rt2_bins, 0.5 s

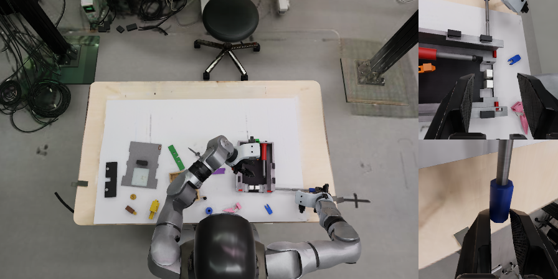R 214 -379 20, 49 -20 -85, 86 -3 51, 16. L 268 -119 158, -27 -68 -68, -95 7 31, 39. Camera 65 38 1115, 31 -1 -95, -1 -100 1

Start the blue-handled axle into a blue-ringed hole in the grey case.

0 128 134 128 128 128 128 255 128 128 128 128 128 128 133
